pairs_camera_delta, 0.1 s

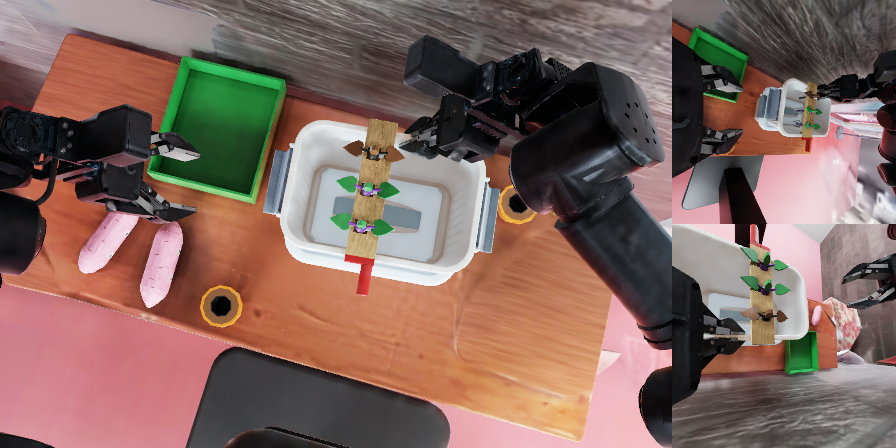R 99 -101 835, -55 16 82, 18 -93 31, 3. L -178 -48 781, 65 15 74, -3 98 -17, 60. Camera 1049, 0 -17 -99

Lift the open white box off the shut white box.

R: position x=+0 y=-4 z=-25 rotation rx=-0.3 ry=+0.0 rz=+0.0 grip=-3 | L: position x=+0 y=+0 z=+0 rotation rx=+0.0 ry=-0.1 rz=+0.0 grip=-1
